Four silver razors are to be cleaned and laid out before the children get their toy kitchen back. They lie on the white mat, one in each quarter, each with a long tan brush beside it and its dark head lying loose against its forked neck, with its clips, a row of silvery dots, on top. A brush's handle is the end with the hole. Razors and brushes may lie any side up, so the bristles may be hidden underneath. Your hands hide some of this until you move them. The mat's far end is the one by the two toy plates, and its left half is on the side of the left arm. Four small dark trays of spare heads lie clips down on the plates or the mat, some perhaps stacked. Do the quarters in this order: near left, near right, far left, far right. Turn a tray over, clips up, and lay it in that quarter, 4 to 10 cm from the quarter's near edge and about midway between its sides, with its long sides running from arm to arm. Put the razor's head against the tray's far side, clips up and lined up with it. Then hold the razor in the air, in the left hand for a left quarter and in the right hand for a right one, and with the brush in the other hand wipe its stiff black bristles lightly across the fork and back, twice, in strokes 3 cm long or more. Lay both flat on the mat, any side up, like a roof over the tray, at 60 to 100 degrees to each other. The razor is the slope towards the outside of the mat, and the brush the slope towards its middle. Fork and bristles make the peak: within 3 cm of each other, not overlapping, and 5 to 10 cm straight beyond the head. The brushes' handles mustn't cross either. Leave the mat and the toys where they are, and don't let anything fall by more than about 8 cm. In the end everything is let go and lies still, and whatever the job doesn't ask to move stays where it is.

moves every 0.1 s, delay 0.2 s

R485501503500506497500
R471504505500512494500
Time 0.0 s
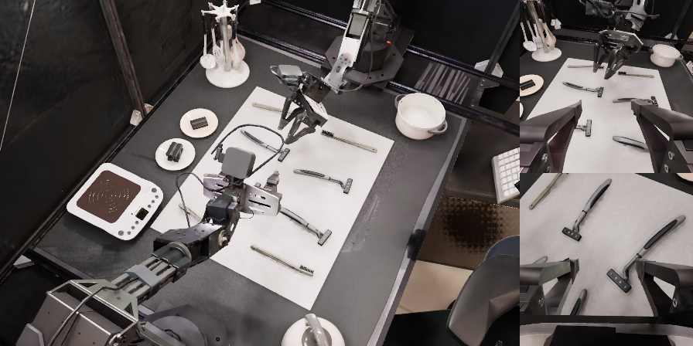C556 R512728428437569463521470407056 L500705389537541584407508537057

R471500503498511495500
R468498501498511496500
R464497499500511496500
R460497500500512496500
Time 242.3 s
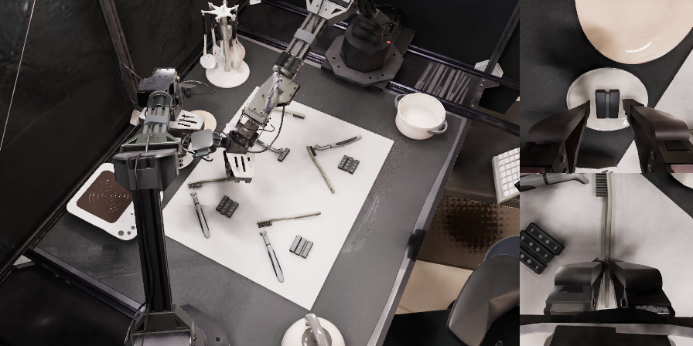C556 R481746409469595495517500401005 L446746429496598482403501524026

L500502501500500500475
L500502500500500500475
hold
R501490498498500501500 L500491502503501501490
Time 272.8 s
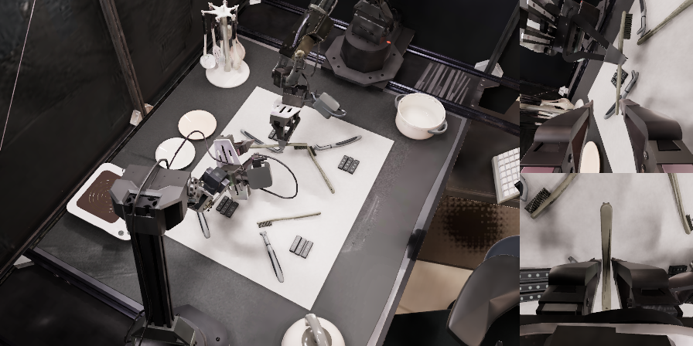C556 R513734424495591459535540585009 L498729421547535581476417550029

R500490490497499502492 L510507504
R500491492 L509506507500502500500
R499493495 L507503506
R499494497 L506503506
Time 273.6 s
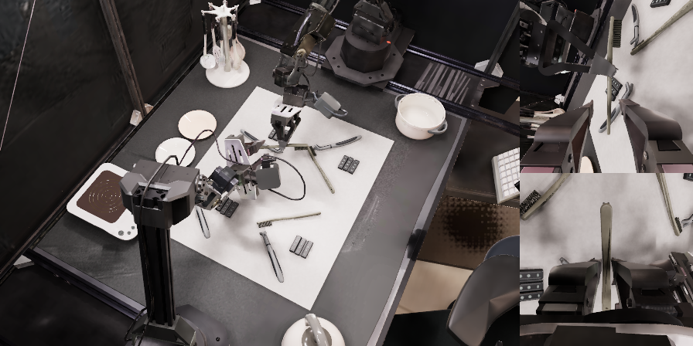C556 R513731421494590457533542584009 L502731424550535579478417551029

L504503502
L503502501
L504502500
L503501501
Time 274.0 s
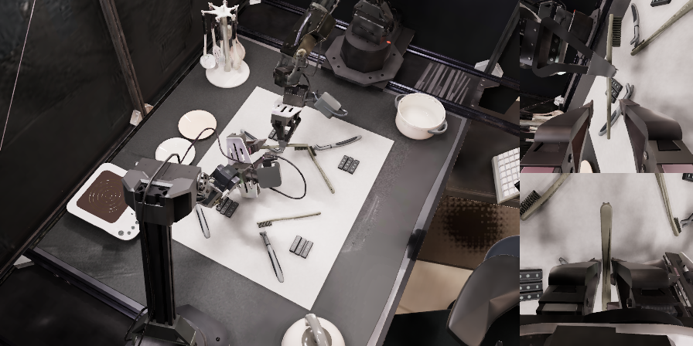C556 R513731421494590457533542584009 L503732425550535579478417551029

L503501501
L503502500
L502501500
hold
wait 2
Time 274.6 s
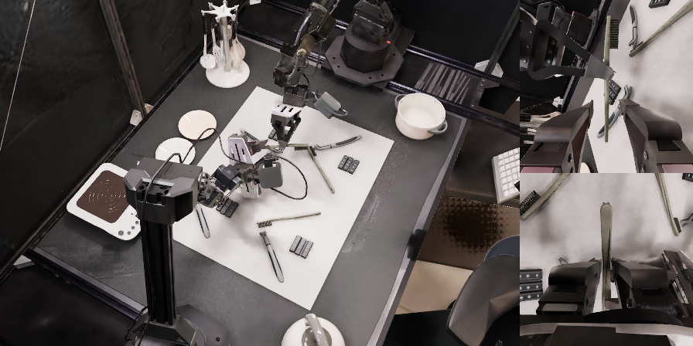C556 R513731421494590457533542584009 L504732425551535579478417551029

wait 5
L500499500500500500471
L499499500500500500471
L499499501500499500485
hold
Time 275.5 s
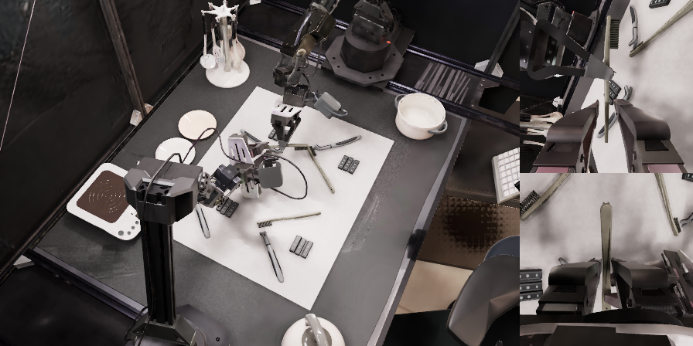C556 R513731421494590457533543584009 L504733424551535578479417551003

hold
hold
hold
hold
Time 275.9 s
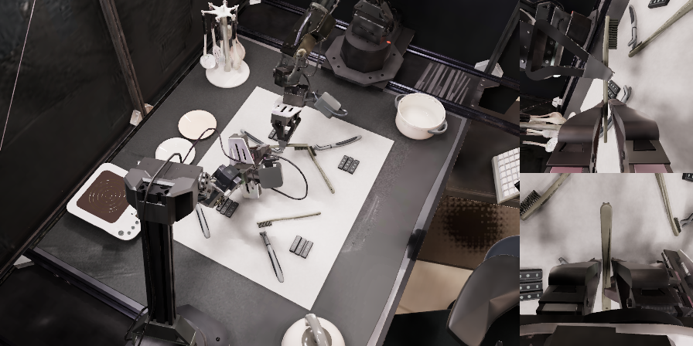C556 R513731421494590457533542584009 L504733424551535578479417552003

hold
hold
hold
hold
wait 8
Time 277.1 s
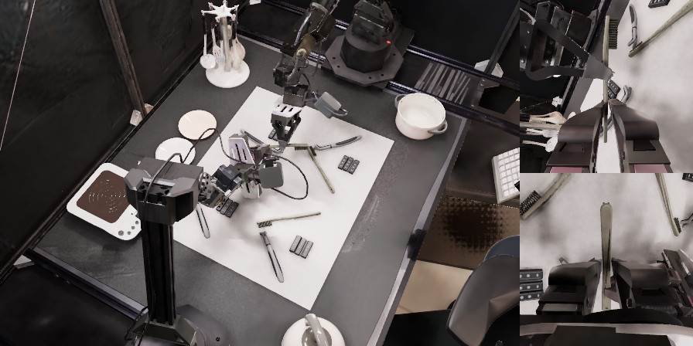C556 R513731421494590457533542584009 L504733424551536579478417552003

R500500500500500500516
R499500500500500500516
R500500500500500500512
R501501502 L501502498
L501502498
L500502499
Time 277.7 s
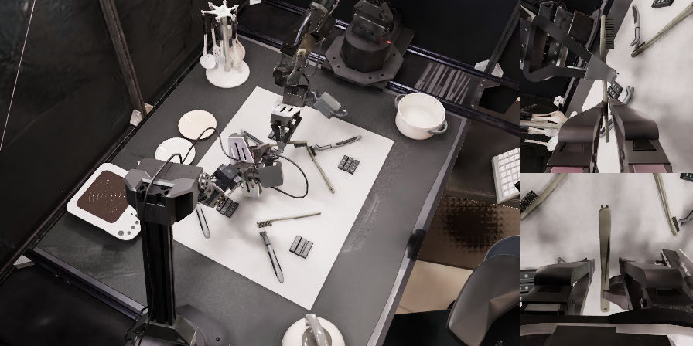C556 R513731421494590456534543584024 L504732425550535579477417551003

L501502499
R502493508 L497503491497499502498
R505486515500499501500 L493502484495497503498
R497480524503501499500 L494506475488494502498
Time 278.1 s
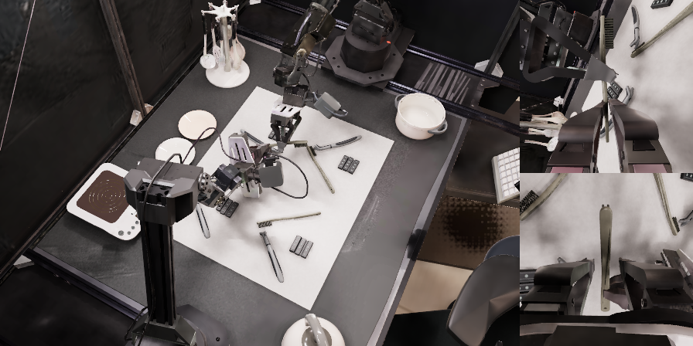C556 R513730421494590456533543584024 L504732425550535579478417551003

R487479530506504497500 L499510470483493500498
R479496531511507493500 L503511467481491498498
R475508525513509490500 L504509467481491497498
R476521521515509488500 L504509467481490496498
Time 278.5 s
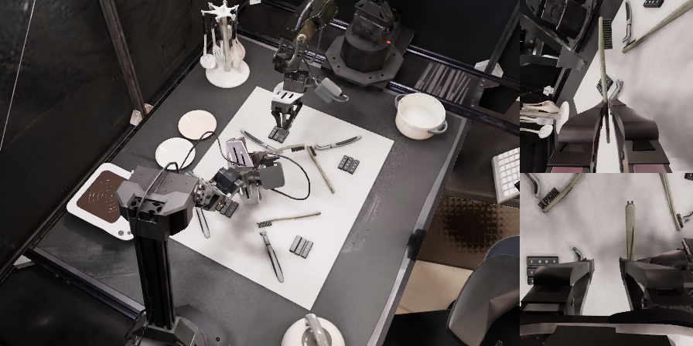C556 R511725429496593462536536586024 L502732417543547577473426561002

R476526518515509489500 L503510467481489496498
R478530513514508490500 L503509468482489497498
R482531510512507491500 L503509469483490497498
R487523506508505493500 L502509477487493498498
